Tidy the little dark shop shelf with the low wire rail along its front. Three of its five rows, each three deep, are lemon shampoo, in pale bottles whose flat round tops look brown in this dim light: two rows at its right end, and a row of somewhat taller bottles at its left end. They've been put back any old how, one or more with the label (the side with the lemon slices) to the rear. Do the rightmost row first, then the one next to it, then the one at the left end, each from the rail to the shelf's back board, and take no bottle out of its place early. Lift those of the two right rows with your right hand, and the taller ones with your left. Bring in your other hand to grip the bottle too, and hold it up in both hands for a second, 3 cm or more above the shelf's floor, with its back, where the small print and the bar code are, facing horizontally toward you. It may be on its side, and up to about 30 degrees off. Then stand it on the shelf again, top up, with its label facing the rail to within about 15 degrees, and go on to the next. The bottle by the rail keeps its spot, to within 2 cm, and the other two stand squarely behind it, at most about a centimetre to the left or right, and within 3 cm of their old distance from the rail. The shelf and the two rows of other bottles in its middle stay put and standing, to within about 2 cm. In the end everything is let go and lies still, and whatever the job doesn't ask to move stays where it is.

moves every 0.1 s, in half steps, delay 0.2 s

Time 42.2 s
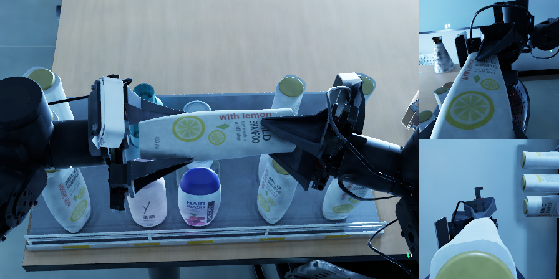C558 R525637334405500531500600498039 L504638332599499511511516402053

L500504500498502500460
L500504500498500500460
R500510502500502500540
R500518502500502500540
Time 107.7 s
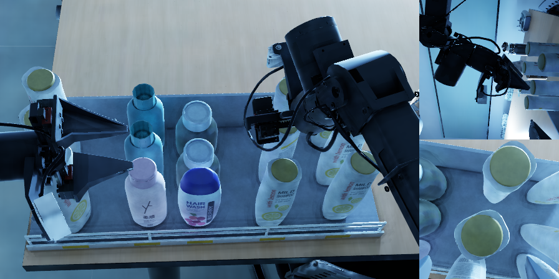C558 R541669358491590542598501519071 L486641329599500511500600500084

R500504498
R500504500
R500504500
hold
hold
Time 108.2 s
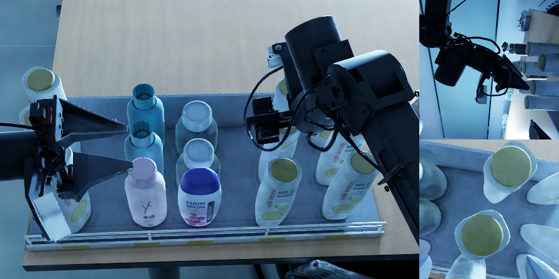C558 R541669358491591541598500520071 L486641329599500511500600500084

hold
R500504506
R499508512
R497522520
R497532526
R495544524
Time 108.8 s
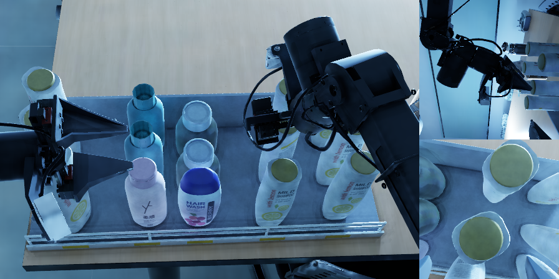C558 R541671359492591540598500520071 L486641329599500511500600500084

R497550520
R495544514
R497532512
R498518508
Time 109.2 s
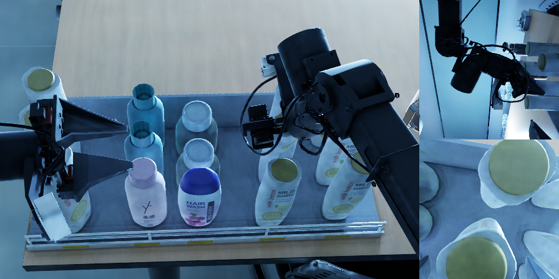C558 R541680362492592539598500520071 L486641329599500511500600500084

R498508508
R498498506504500502460
R498494504504500502460
R500492502504500502460
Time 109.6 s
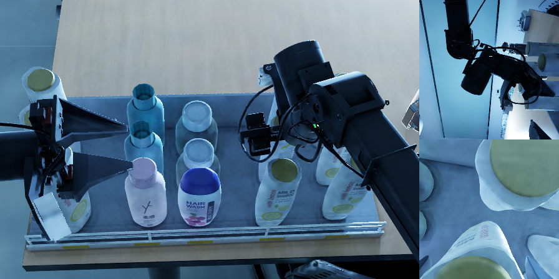C558 R541685362492592539598500520065 L486641329599500511500600500084

R500492504504500500460
R500492504504500500460
R500492504502500500460
R500482506504502500490 L500492498500498500500
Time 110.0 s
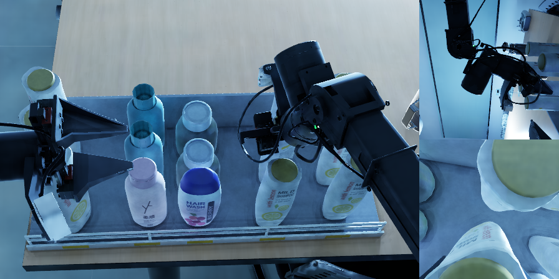C558 R541685362491591539598501520046 L486641329599500511500600500084

R500472506506502502490 L500486494500496500500
R498450508508502504490 L500480492500494500500
R498430508510502507490 L500478492500494500500
R496416502509502513490 L500486496484496499500
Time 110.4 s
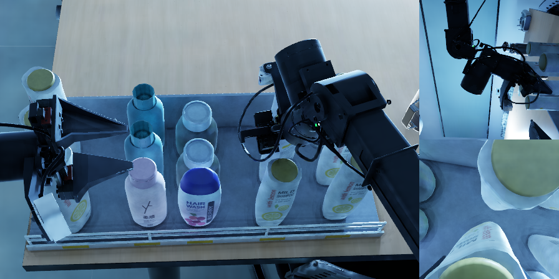C558 R541683362491591539598501520046 L486640329599500512500600500084

R496416494507502516490 L500494500470496496500
R497430490505502514490 L500500500468498496500
R495426488505502520490 L500500500458498494500
R493418486506502526490 L500500500446498493500
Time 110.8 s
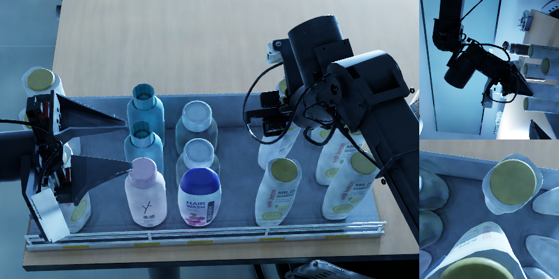C558 R541671362486589543598506519046 L486638328599500514501600490084

R491412483506502532490 L500498500438498492500
R489410479506504536490 L500498500428500490500
R485410475504502542490 L500498500418500489500
R485436479502502532490 L500498500440500493500
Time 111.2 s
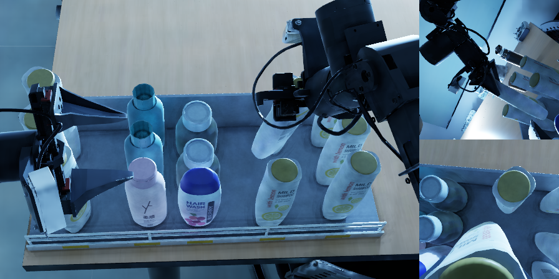C558 R540658360475586544597519517046 L486638328599501514505591459084

R483440477502500536490 L500500500434500492500
R483440475500500542490 L500500500420500489500
R476436469495498550490 L500500500407500487500
R474438468495498550490 L500500500405500487500
